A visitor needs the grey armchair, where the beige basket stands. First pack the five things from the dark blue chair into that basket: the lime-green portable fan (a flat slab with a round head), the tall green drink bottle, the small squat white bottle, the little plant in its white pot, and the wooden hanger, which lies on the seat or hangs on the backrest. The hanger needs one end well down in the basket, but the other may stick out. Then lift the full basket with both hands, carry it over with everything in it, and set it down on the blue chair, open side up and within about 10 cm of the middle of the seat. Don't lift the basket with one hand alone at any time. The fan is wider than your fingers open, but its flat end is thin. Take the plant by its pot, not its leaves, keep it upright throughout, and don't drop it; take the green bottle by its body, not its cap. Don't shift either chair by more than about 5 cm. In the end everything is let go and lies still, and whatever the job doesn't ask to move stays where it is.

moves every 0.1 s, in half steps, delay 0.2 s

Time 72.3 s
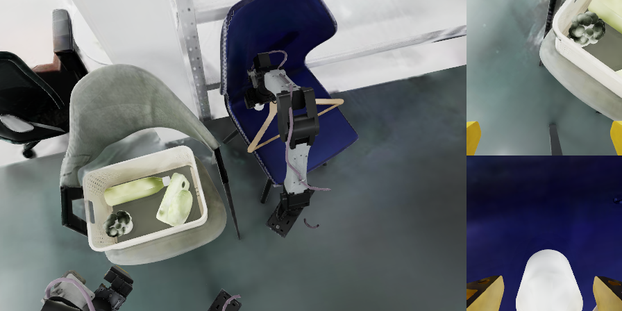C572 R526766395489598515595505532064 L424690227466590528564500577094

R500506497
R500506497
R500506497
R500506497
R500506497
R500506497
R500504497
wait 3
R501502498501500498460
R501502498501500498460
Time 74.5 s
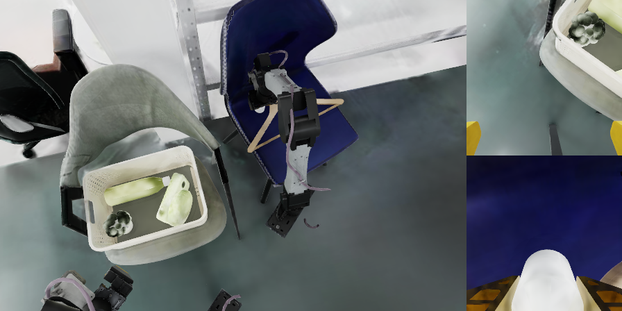C572 R527762390490599510595507531039 L424690227466590528564500577094

R448316427521498522490
R445312425522498523490
R440320418522496523490
R434324419524494524490
R420328420528484525490
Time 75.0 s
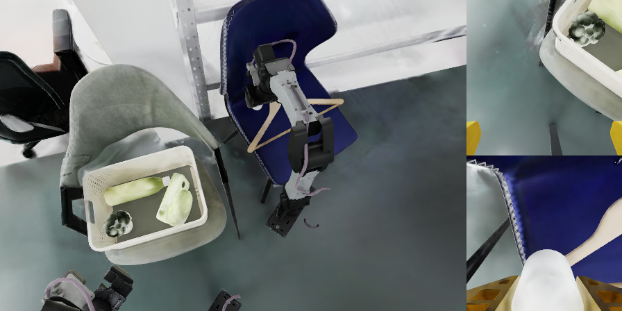C572 R522733377482597516594512532039 L424690227466590528564500577094

R410332420530478527490
R392342436541464525490
R381350448551454523490
R364382452547448518490
R354406455541446513490
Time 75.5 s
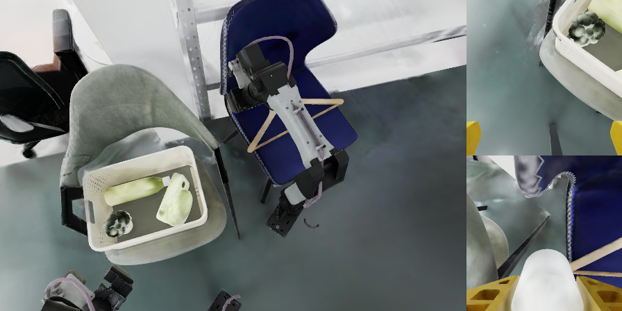C572 R503702360465590526585519550039 L424690227466590528564500577094

R352428448531454509490
R349444442522462510490
R356466427509472508490
R362478417502478507490
R376502405497482500490
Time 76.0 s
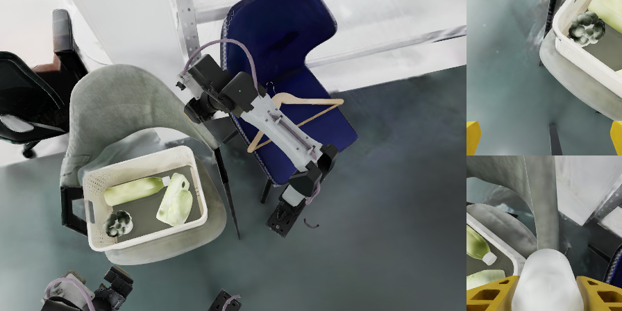C572 R470690348447581525559514579039 L424690227466590528564500577094

R389522395493484492490
R401536390494484485490
R405542388497484485490
R418552385501484483490
R429558384504484483490
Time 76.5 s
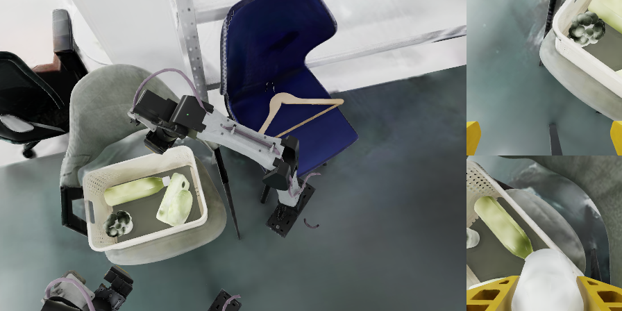C572 R444700326451587510545515588039 L424690227466590528564500577094

R440566383506484479490
R448572383506484479490
R455580387509484479490
R460586391509486479490
R465598413510488485490
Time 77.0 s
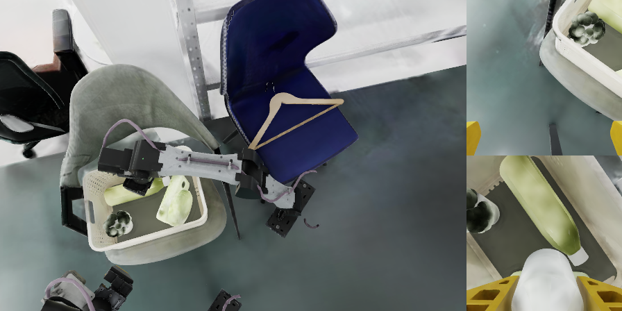C572 R430720300469595502533509594039 L424690227466590528564500577094

R470608432509492489490
R484592466507496498490
R498582490506500499490
R506576502
R506568502504502498490
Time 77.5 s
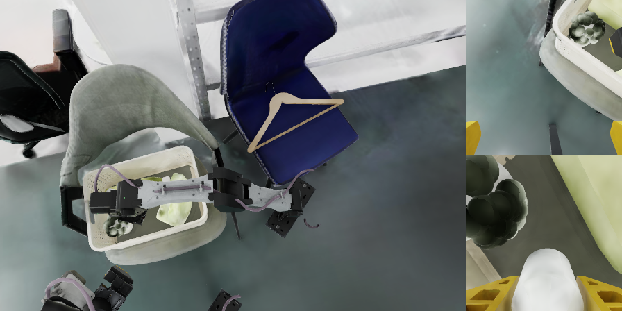C572 R424745284479598501525504597039 L424690227466590528564500577094

R506548502
R500536503
R502522504
R503510503
R503502503
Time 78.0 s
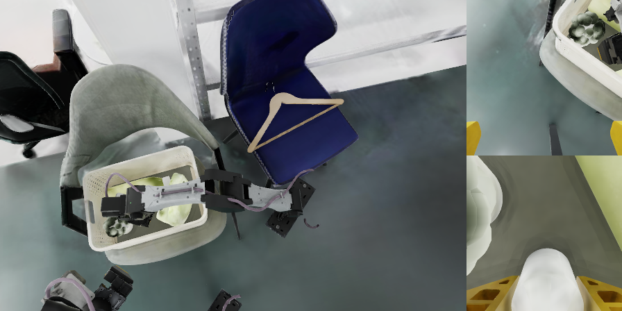C572 R425759284480598502526504597039 L424690227466590528564500577094

R502502504
R502502504
R502502501
hold
R503502503
R502502504
R502502504
R503502503
R502502501
hold
R503502503504502498515
R502502504504502498515
R500502503503502500514
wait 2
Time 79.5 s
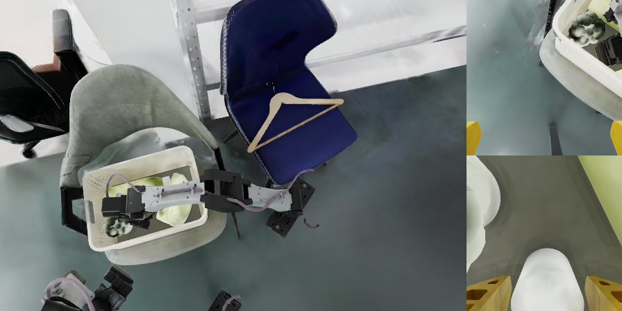C572 R425760284480598502526504597053 L424690227466590528564500577094

hold
R504448501506500505500
R509398502508500509500
R513356506507502511500
R502312507505504519500
R527310537504512521500
